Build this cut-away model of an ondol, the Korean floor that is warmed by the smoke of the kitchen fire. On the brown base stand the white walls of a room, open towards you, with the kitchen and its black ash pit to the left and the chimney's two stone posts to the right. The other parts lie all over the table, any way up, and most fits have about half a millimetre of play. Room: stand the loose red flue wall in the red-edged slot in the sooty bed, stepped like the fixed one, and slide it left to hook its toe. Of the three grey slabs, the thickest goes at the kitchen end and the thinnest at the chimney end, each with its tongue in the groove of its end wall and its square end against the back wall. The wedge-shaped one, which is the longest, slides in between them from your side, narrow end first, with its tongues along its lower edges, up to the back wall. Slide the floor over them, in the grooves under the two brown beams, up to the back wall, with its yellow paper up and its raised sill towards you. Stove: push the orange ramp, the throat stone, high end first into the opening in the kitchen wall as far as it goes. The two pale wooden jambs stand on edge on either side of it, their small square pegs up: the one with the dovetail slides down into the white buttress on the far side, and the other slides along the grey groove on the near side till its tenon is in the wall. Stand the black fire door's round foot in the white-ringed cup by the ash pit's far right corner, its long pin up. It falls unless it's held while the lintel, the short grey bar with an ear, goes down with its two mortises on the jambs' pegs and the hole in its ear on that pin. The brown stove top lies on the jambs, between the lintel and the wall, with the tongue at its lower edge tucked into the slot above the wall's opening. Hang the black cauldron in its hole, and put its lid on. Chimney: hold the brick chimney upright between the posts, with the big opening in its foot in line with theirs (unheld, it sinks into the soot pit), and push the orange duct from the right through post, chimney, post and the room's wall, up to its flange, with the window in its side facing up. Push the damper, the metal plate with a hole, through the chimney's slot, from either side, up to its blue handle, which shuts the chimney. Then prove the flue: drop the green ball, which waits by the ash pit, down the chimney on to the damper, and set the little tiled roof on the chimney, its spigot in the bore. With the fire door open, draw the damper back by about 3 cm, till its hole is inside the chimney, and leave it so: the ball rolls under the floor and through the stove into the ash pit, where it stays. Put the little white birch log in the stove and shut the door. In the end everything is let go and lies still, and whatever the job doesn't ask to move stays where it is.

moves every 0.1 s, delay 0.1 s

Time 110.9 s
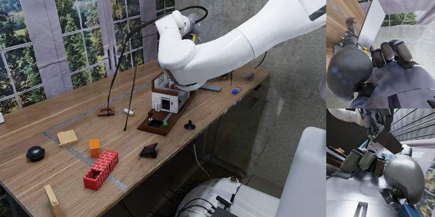C528 R524572555472415456562449559067e629558537 L529566541460551576561453564043e517548397

R498500499
R498498498
R498499498
R498499498
R498499498
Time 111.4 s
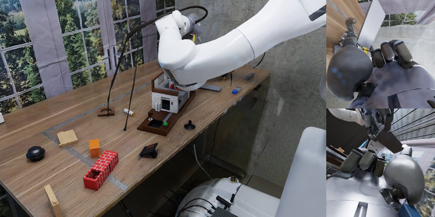C528 R524573555471415456562449559067e628557537 L529566541460551576561453564043e517548397

R498499498
R498499497
R498499497
R499499498
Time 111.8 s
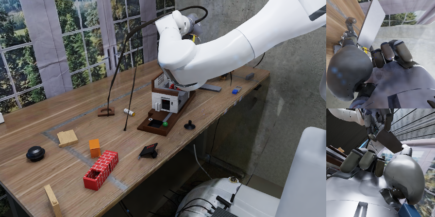C528 R524572555472415456562449559067e628557538 L529566541460551576561453564043e517548396

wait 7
R502504503506499498500 L509500489496498499490
R505508506510499496500 L519500478492497499490
R506507512512499496500 L526498473492497500490
R506505509512499496500 L525498473491497500490
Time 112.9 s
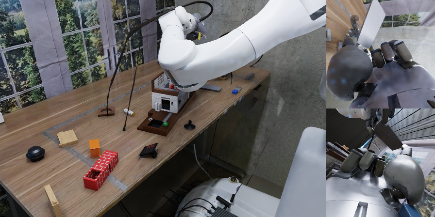C528 R525575556469422446558439554067e628555539 L534566534457558569558459571043e516547394

R504501507512499496500 L525500471489496499490
R505500505512499496500 L521499474490496500490
R505500503513498495500 L519499474489496500490
R506500502515498494500 L519501472487495499490
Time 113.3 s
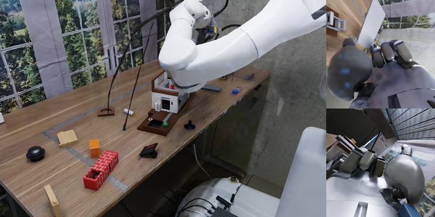C528 R527576558466435433553427543067e632551543 L543567523455570555552470580043e515546391

R504500501511499496500 L513500481492497500490
R505498499511498496500 L510505482491497500490
R506501498515498494500 L508512476486494499490
R507498499517498494500 L505517478484494499490
